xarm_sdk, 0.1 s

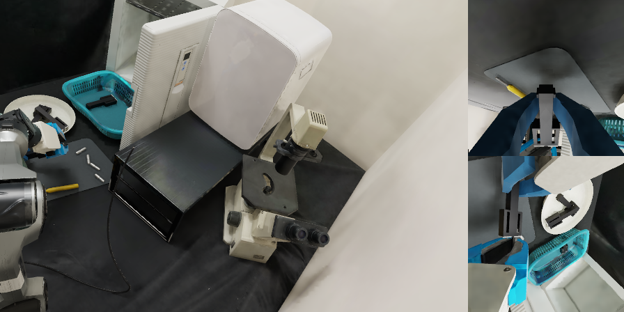R 309 36 98, 54 32 -78, 25 82 51, 7. L 231 88 48, 37 -57 -73, 69 70 -19, 15. Camera -108 -560 879, 71 23 -67, 57 -75 35
right.set_servo_cartesian([308.8, 35.8, 98.4, 146.6, 21.3, 149.3])
right.set_gripper_position(38)
left.set_servo_cartesian([231.3, 88.2, 47.8, -165.4, 41.0, 144.8])
left.set_gripper_position(83)

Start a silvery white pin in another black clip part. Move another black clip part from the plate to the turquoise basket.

right.set_servo_cartesian([306.6, 38.5, 95.1, 147.2, 21.6, 150.5])
right.set_gripper_position(22)
left.set_servo_cartesian([231.4, 88.1, 47.7, -165.0, 40.9, 145.0])
left.set_gripper_position(58)
